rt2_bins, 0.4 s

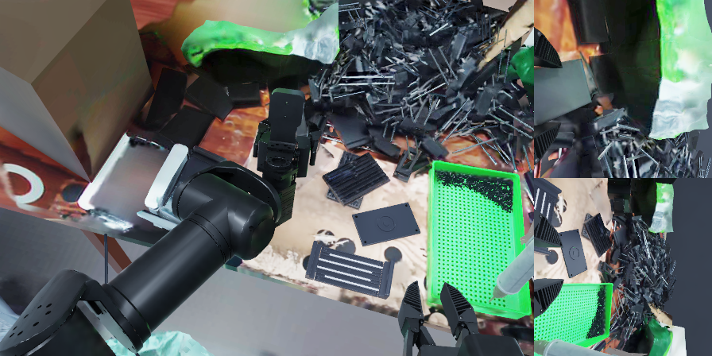R 315 -202 139, 89 -13 -43, -14 -99 0, 33. L 671 -66 11, 82 -21 -54, -24 -97 0, 58. Camera 155 17 770, 48 -3 -88, -7 -100 0

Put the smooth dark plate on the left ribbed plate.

0 128 128 128 128 128 128 165 127 128 130 128 127 128 126
